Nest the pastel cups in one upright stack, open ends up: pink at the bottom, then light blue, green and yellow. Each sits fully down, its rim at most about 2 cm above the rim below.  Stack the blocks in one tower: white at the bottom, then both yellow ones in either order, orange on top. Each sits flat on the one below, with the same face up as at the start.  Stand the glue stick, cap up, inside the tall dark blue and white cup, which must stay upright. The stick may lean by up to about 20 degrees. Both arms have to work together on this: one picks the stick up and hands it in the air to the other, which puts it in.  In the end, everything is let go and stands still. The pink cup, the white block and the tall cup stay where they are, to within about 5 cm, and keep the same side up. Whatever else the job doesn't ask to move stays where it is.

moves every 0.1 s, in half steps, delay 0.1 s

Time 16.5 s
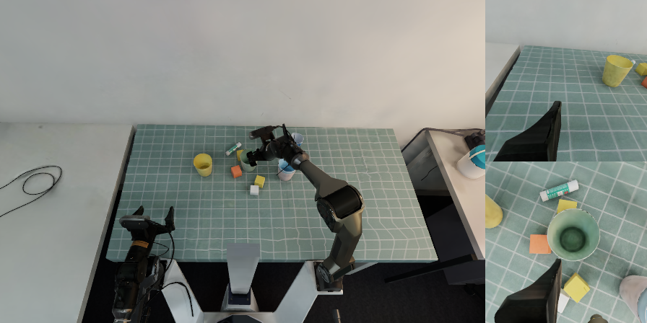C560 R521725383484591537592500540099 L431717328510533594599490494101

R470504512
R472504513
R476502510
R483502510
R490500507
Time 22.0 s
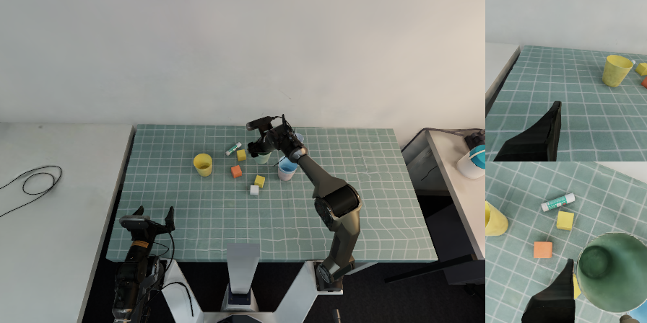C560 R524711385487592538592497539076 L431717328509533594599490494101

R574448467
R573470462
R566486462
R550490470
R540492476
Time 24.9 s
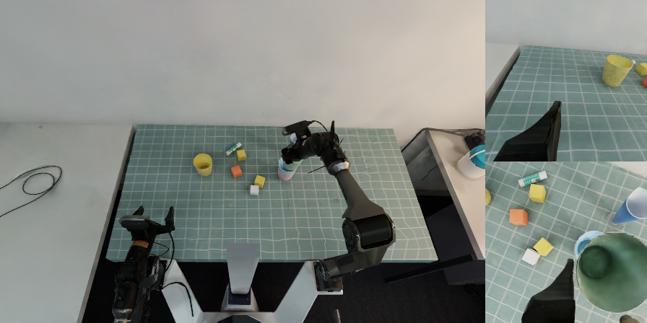C560 R548705373485591538592499539076 L431717328509533594599490494101

R491552533
R494570523
R495578511
R497564503
R497554503
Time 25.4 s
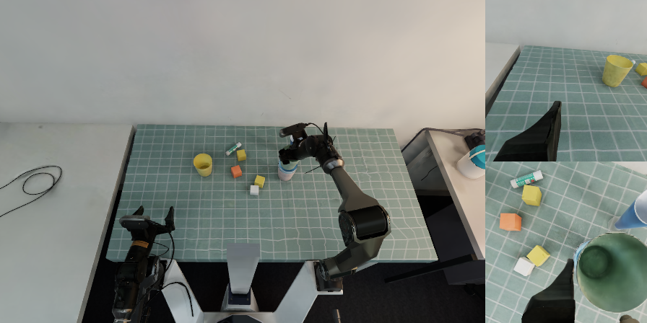C560 R547716378485591539592499539076 L431717328509533594599490494101

R497548503
R498546501
R498542499
R498536499
R498526499
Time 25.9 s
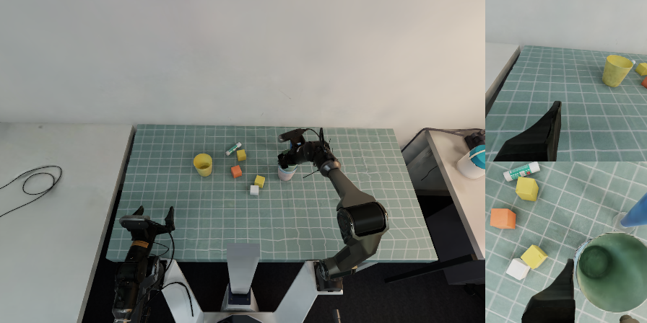C560 R547722378485591539592499539076 L431717328509533594599490494101

R498526499
R498528499
R498532499
R499532498
R499526498
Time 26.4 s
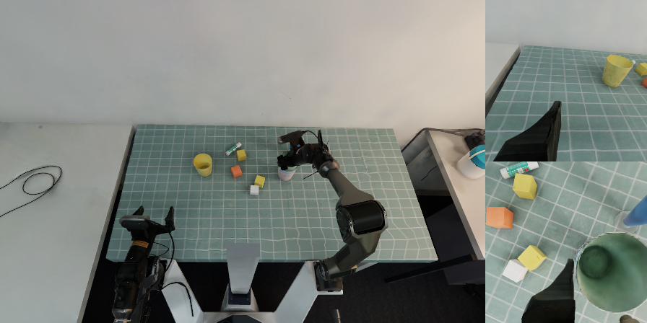C560 R547725378485591539592499539076 L431717328509533594599490494101

R499520498
R498516499
R499514498
R499514498
R499512498
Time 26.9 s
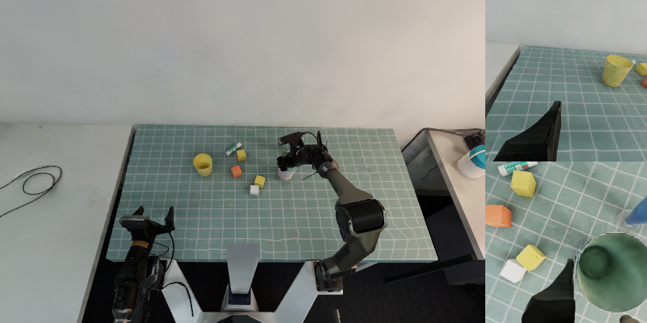C560 R547726378485591539592499539076 L431717328509533594599490494101

R499508498
R498504499
hold
hold
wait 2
R500498500500500500526
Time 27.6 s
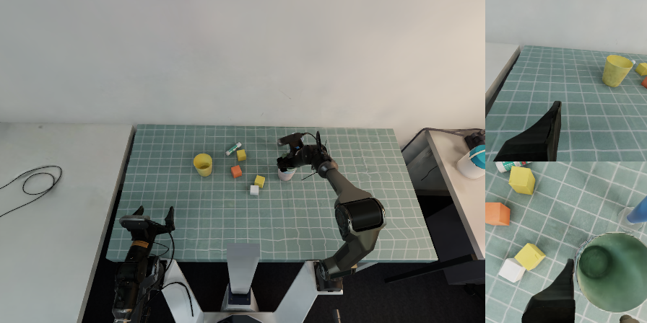C560 R547728378485591538592499539076 L431717328509533594599490494101

R500498500500500500526
R494474500500500500517
R487450501502498501500
R463430504
R440420506506496502500
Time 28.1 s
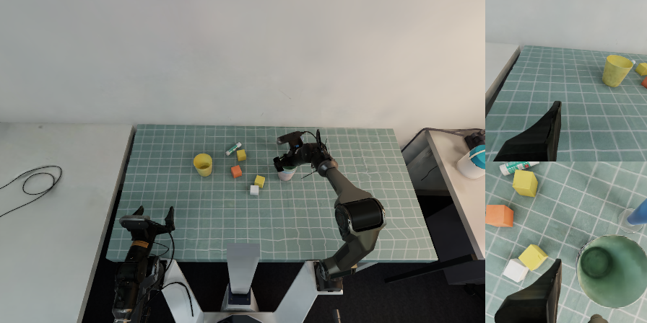C560 R545723378484591537592500540099 L431717328509533594599490494101

R424436506506496502500
R420460503506496502500
R420482503504498501500
R420496503504498501500
R420502505504498501500
